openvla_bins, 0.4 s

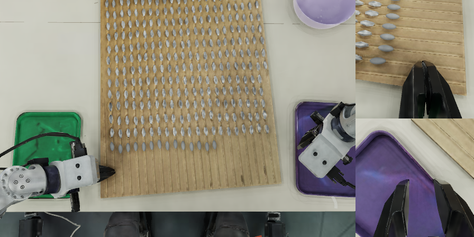R 250 64 690, -25 44 86, -70 -70 15, 26. L -134 104 698, 75 0 66, 17 97 -20, 0. Camera 721, 1 -22 -98

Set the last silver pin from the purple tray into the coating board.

148 129 129 140 132 104 80 128 128 128 128 128 128 0
